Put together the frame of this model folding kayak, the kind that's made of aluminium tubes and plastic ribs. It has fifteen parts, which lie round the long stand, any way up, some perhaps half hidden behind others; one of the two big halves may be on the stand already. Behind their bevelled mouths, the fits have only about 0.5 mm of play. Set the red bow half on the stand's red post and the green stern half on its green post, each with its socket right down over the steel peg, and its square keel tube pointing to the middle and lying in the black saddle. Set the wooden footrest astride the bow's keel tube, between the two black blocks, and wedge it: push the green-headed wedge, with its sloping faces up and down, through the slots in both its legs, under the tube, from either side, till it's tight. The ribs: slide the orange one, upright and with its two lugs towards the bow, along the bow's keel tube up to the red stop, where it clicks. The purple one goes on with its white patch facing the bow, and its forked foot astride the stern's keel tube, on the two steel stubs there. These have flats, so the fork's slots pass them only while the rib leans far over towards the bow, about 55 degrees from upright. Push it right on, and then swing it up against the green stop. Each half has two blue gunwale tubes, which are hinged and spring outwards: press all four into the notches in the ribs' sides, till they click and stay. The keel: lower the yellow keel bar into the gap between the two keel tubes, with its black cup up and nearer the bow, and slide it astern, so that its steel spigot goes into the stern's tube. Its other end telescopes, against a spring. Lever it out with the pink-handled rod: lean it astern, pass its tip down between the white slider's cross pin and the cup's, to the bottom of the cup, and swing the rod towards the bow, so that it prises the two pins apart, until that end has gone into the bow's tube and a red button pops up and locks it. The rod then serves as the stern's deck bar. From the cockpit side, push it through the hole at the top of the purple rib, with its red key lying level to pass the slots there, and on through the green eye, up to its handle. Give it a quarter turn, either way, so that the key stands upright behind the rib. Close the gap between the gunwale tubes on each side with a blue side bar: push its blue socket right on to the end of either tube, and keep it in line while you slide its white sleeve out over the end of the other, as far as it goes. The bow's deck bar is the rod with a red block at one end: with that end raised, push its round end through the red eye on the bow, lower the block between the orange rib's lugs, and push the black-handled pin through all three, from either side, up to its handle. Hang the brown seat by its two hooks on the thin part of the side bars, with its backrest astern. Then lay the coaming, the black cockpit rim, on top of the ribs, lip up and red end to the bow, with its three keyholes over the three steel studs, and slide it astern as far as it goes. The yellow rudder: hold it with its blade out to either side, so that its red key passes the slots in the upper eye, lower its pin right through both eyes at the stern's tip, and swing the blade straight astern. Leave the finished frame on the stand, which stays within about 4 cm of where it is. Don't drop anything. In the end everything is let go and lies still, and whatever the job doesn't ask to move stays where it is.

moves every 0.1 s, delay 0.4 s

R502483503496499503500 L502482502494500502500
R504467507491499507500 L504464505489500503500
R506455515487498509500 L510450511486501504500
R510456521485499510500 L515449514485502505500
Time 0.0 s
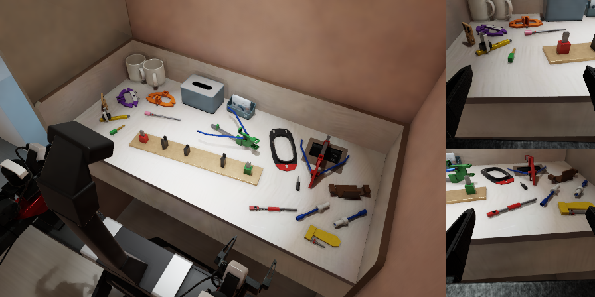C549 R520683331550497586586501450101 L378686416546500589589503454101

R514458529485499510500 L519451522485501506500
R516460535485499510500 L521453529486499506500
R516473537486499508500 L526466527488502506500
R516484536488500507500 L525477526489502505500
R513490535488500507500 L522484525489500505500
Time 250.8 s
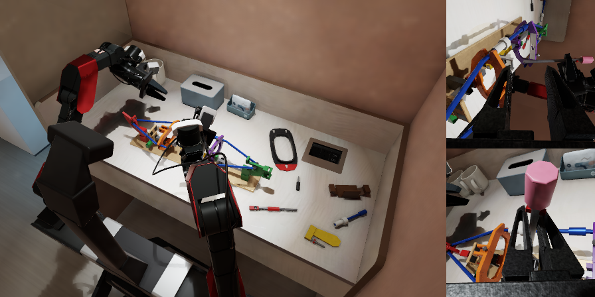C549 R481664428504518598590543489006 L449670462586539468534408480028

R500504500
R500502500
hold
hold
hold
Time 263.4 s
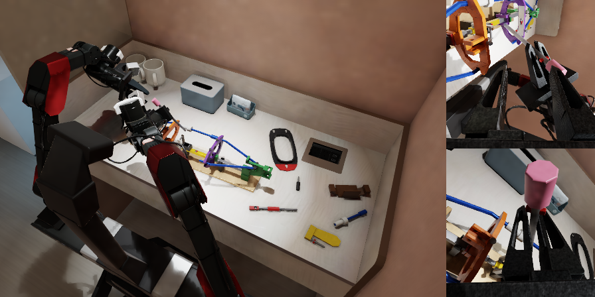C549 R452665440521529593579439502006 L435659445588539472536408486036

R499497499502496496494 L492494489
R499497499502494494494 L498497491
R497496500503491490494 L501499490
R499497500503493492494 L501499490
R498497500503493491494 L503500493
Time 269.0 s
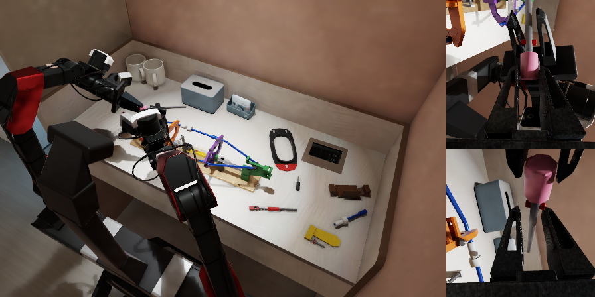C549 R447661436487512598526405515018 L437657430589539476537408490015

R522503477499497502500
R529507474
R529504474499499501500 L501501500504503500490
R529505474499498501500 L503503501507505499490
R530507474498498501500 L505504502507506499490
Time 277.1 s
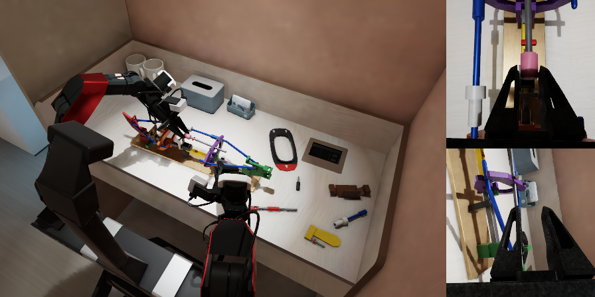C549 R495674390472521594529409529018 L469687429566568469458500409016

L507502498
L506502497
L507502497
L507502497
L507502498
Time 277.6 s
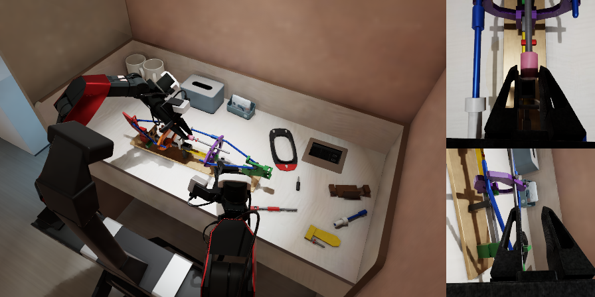C549 R495674390472521594529409529018 L472687428567568469458500409016

L506502497
L507503497499500499490
L506503497
L506503497
L506503496499500499490
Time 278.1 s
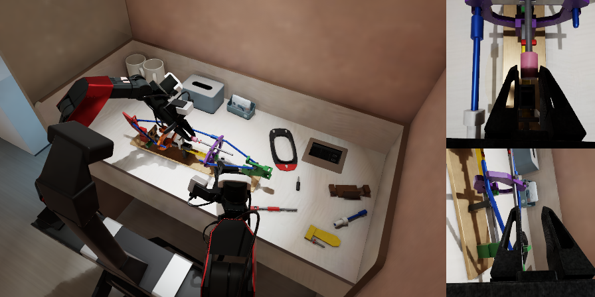C549 R495674390472521594529409529018 L474687427567568469458500409016

L505503497
L505503497499500499490
L506503497
L506503497499501499490
L506503497
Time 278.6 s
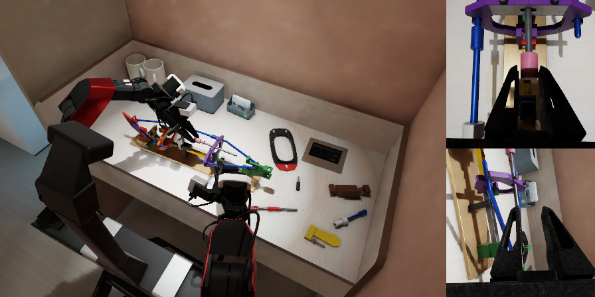C549 R495674390472521594529409529018 L478688426568566469458501409016

L507503497499500499490
L506503497
L506503496499501499490
L506503497
L506503497499500499490
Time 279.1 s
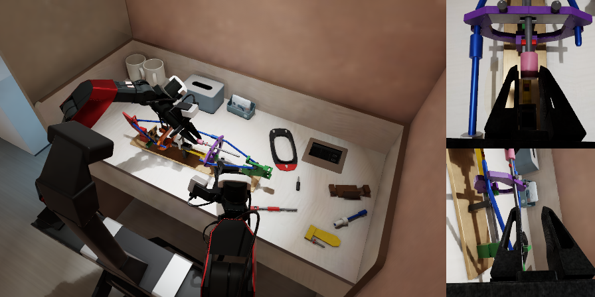C549 R495674390472521594529409529018 L480688425570564468459500409016

L506503497
L507501497
L506501498
L506501498500500499490
L506501497
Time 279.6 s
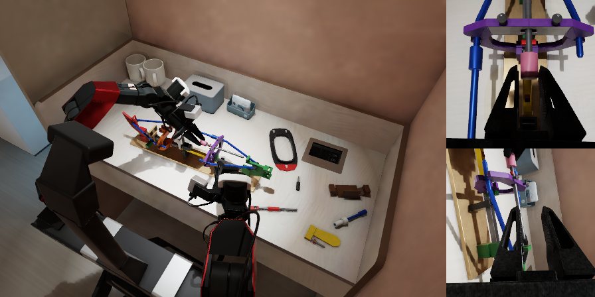C549 R495674390472521594529409529018 L483688423571563468459500409016

L505501497
L505502498
L507502498
L506501498
L505501498
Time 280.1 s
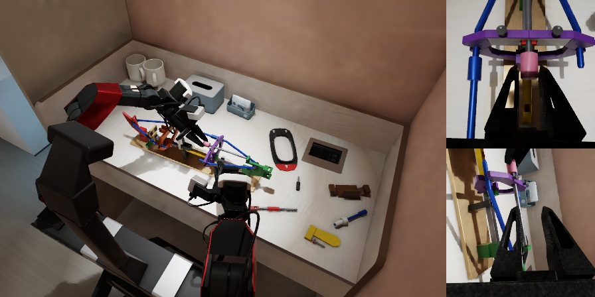C549 R495674390472521594529409529018 L485688422571562468458500409016

L506502498
L506502498
L506502498
L505502498
L505502498
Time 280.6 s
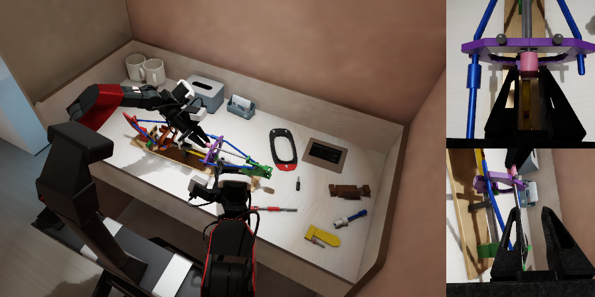C549 R495674390472521594529409529018 L487688421571562468459500409016

L505502498
L505502498
L500500500
hold
hold
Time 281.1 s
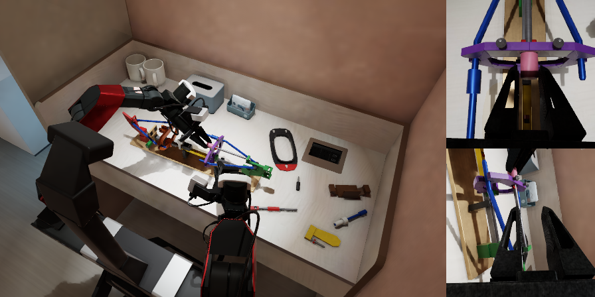C549 R495674390472521594529409529018 L488688421571563468459500409016

hold
L501501500504500496490
L500502501509500493490
L500502501514500492490
L500501501516500491490
L500501501517500491490
L500501500517500492490
L500501500517500492490
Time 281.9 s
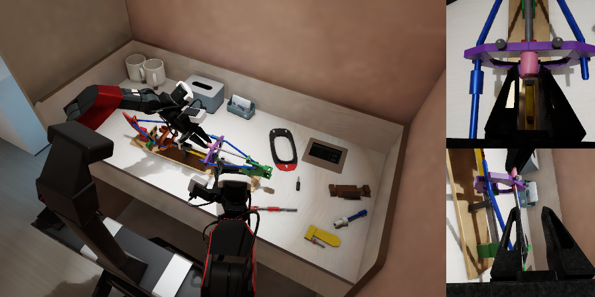C549 R495674390472521594529409529018 L488688421576560474459513410015

L500501500517500492490
L500501500517500492490
L500501500517500492490
L500501500517499492490
L500502500517499492490
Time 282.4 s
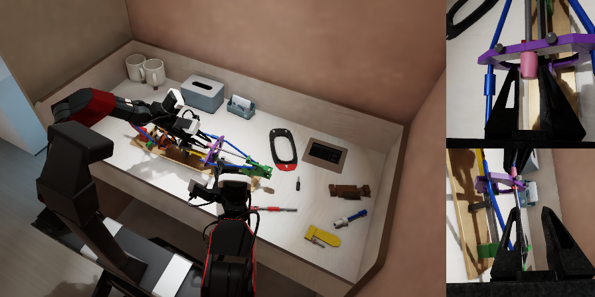C549 R495674390472521594529409529018 L488688421584553492463546419015

L500503500517500492490
L500504500517500492490
L500504500516500492490
L500503500516500493490
L500503500516499493490
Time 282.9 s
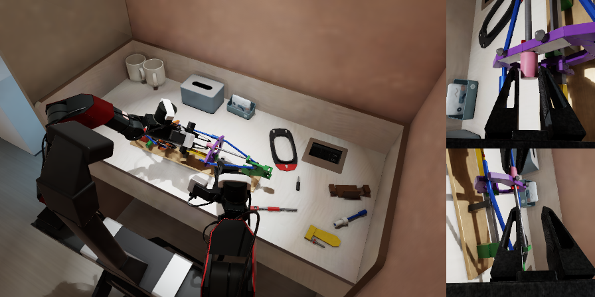C549 R495674390472521594529409529018 L488688422591541507472573438015

L500503500517499492490
L500504500517500492490
L500504500516500492490
L500504500515500493490
L500503500514500494490
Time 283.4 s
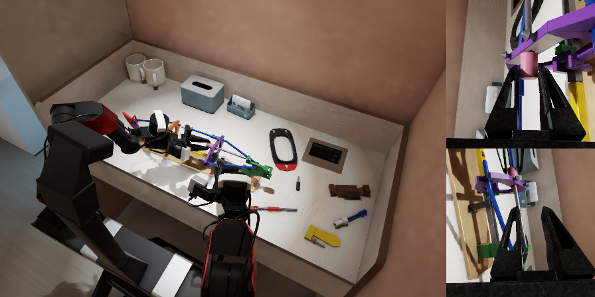C549 R495674390472521594529409529018 L489688422596523517484592464015

L500504500509500496490
L500504500506500498490
L501503500
L501503500
L500503500
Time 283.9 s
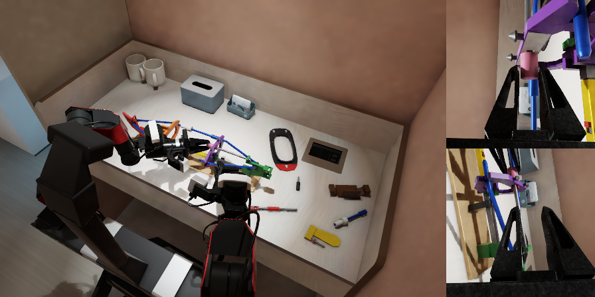C549 R495674390472521594529409529018 L489687422598507521495599488015

L500504500
L501503500
L501503500
L500502500
L500502500
L500502500
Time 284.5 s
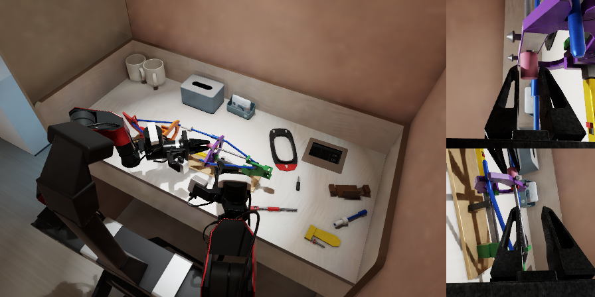C549 R495674390472521594529409529018 L489687422598504521497600492015

L500502500
L500502500
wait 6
R509501498500505505526 L500501500500500500514
R519503496499511509526 L500501500500500500511
R526505494498515510514 L491500499499499502508
R528506493498516511500 L481494499499499502500
R528506493498516511500 L475492491498500507500
R529506493498516511500 L474491483497502511500
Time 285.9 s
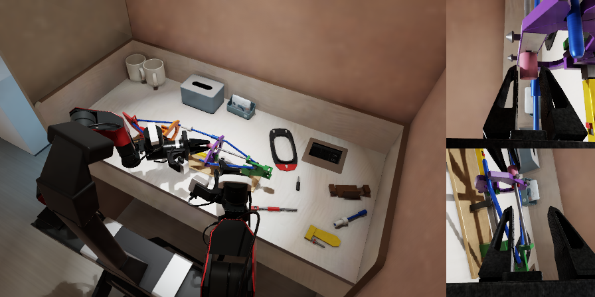C549 R498675390477521595537411528042 L489689422598505521496600492026

R527506492498515510500 L475488474498503513500
R527507492497515510500 L479482469498504513500
R518506495498510507500 L487482477499503507500
R519503496498511507500 L488477486499500504500
R525503496498514509500 L484480490498498507500
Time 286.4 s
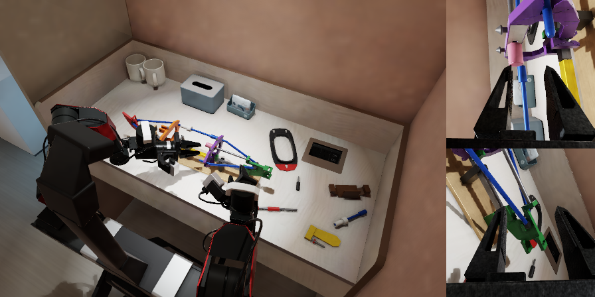C549 R511678387499523597560422519043 L479689416595523519479597487026

R527503495499515509500 L484470504498495502500
R525502495499514509500 L488464521498492496500
R519504496498511507500 L491470526499491496500
R518503496499510506500 L491473528499490495500
R518504496499510507500 L490471529498490494500
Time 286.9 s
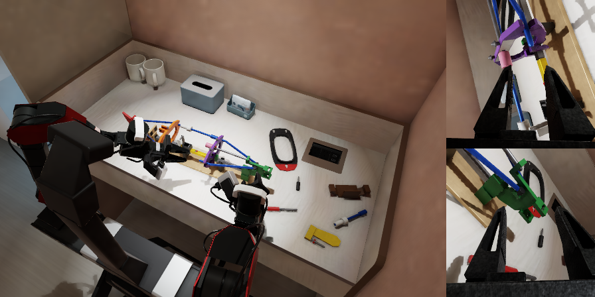C549 R522681384516528595575434507043 L471684408590540518463591484026

R520505496498511508500 L489469533499489493500
R513503498498507505500 L493476522500493494500
R513503498498507504500 L491477521500493495500
R516504496498509506500 L487475525499492495500
R519504496498510507500 L484468530499490493500
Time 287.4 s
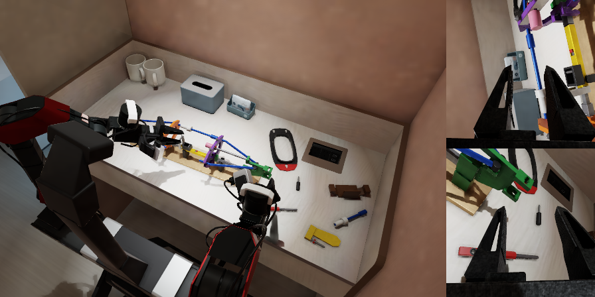C549 R530683382527534590583444496043 L467675420588537530469592476026

R514502498499507505500 L489475520500493494500
R514503498499507505500 L487476519500493494500
R517505496498510506500 L483474523499492494500
R520505495498511507500 L479469528500490493500
R512503498499507505500 L486475518500493495500
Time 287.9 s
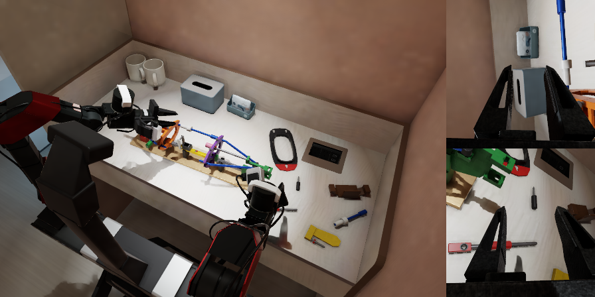C549 R537685380536540584587453485043 L461665433585533541479593471026

R513503498499507505500 L485477516500493495500
R516504496498509506500 L481474520500492494500
R520505495498511507500 L475469524501490493500
R513503497499507504500 L483476516501493495500
R514503497498507504500 L482477514501493495500
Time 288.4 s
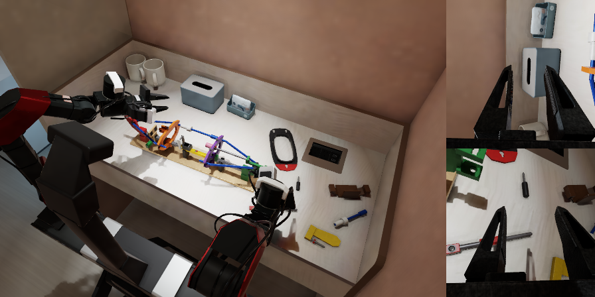C549 R544687379542546578589461474043 L455658441581530550486593466026

R517505496498509507500 L477475517500491494500
R520505496498511508500 L471469521501489493500
R513504497498507505500 L480475513502493494500
R513503498498507504500 L479477511501493495500
R516504496499509506500 L474476513500492494500
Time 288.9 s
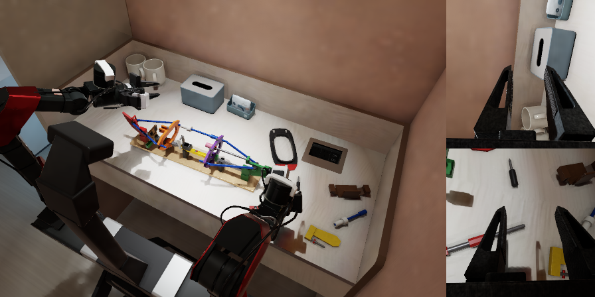C549 R551689377548553570588470462043 L446650450575527561496593463026

R520505495498511507500 L469469516501490493500
R514504497498507505500 L478476510502493495500
R514504498498507505500 L478478508502493495500
R517505496498510507500 L471478510501491495500
R520506495498511507500 L467473511501490494500
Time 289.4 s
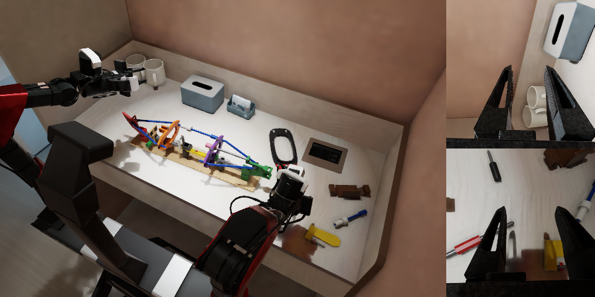C549 R557691375551559562585477452043 L436642457568523569506593463026

R523507494498513509500 L467482511499490496500
R527508493497515511500 L468494511496490499500
R528508493497515511500 L475512511492492504500
R527508494497515510500 L482522509491495506500
R520507495497511507500 L489519507493497505500
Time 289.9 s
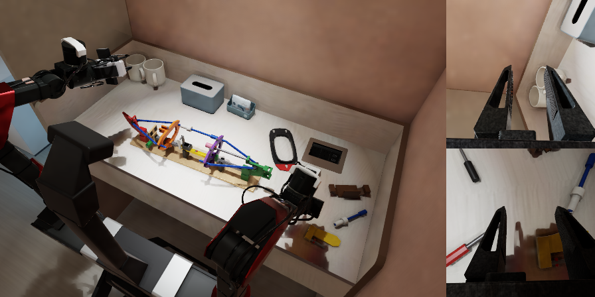C549 R566693372553568550577487438043 L423634463559521578517591463026

R519507496497510507500 L489522505492497506500
R521508494497512509500 L488527504489497507500
R520506495498510508500 L489522503491497505500
R520508495498510507500 L489521502491497505500
R519509496498510507500 L487522500491498506500
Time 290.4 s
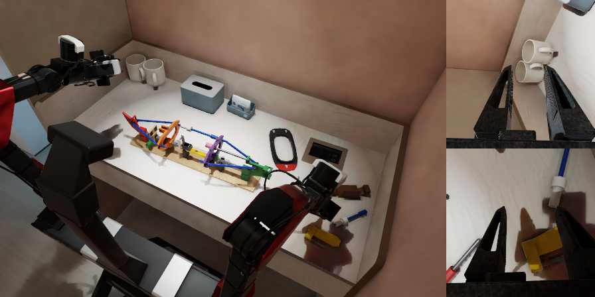C549 R576696370551579536563495422043 L414645466548539578511586450026

R518509496498509507500 L488521501492498505500
R514510498498507505500 L490516501493498504500
R511510499499505503500 L491512499494498503500
R508510500499503503500 L492509499495498502500
R508508499499503503500 L494505500497499501500
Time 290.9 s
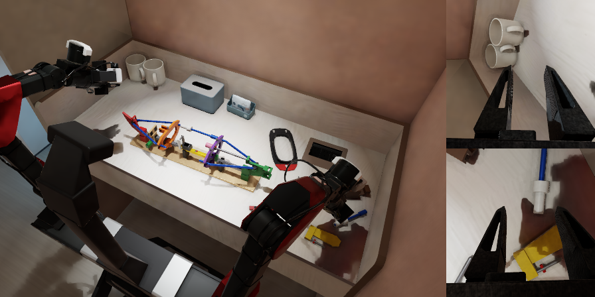C549 R585699367545586525549499413043 L409658467539559571504576435026

R507506499 L495503501498499501500
R505505499 L496501501
R503506500 L497501501499499500500
R503508500 L496502500499499500500
R503509501 L495503500499499501500
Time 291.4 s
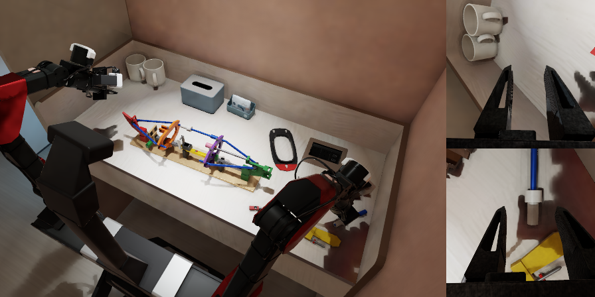C549 R588702367543588521544500410043 L406665466535568565502569428026

R502508500500501501500 L496501500499499500500
R501505500 L497499501
R501503500 L498497501
R501502500 L499496501
R501502499 L499495501
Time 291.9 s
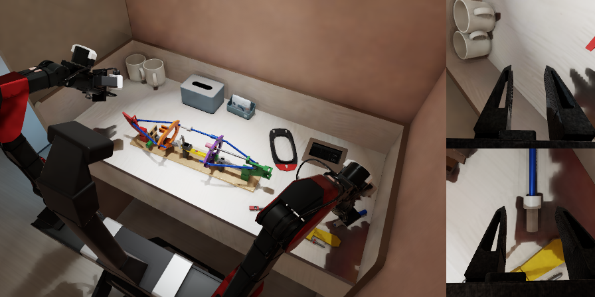C549 R590704368543588521544500410043 L405667465533571563501566425026

R501501499 L499495501
L499496501
L500497500
L500498500
hold
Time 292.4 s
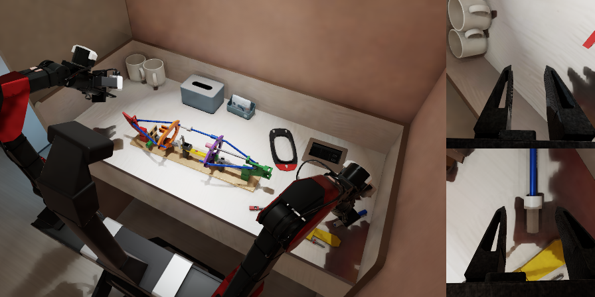C549 R590705368543588521543500410043 L404668465532572562501565424026

hold
hold
hold
R502507500
R504512500499500500500
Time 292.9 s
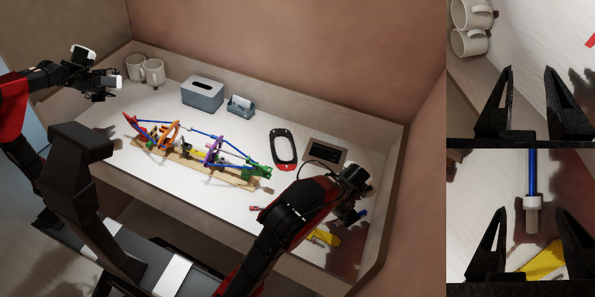C549 R590705367542588521543500410043 L404667465533571562501566425026

R502512499
R502511500
R502510500
R502510500
R501508499
R502507500
R503507500
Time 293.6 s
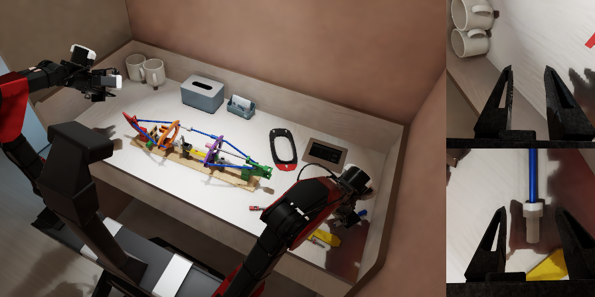C549 R592710368543588521543501410043 L404667465533571563501566425026

R502507500
R501506500
R501504500
R500502500
hold
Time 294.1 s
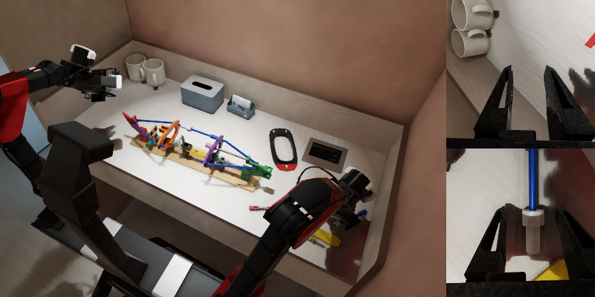C549 R593713368543588521543500410043 L404667465533571563501566425026

hold
hold
R500500499499500500460
R500500500500500500460
R500500500500500500471
R500501500500500501481
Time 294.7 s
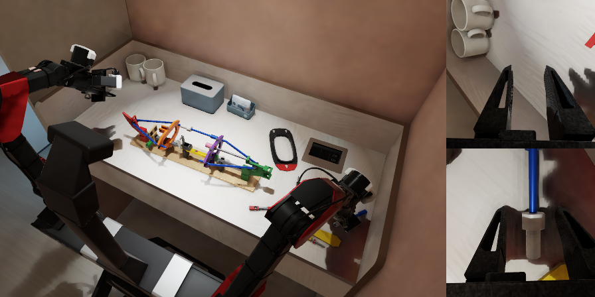C549 R593714368542588520543500410043 L404667465533571563501566425026

R500500500500500501481
R500501499500500500481
R498492501 L514502495503504499500
R498481503500498500490 L528503489506509497500
R498480503 L529506487506510498500
R496476509502496497490 L528507485505509498500
R491474513502493497490 L530508482506510497500
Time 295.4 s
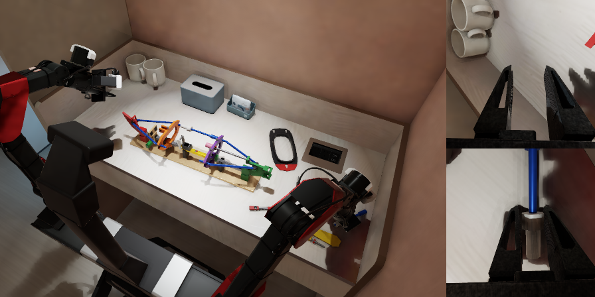C549 R593714368542589520543500410019 L406667466534569564501567426026

R488473515502492498490 L532508480506511497500
R486472517502490497490 L530509477505511497500
R482473519502488496490 L529509475505511496500
R479474521502487496490 L528510474505511496500
R487482514502492498490 L516508484503507498500
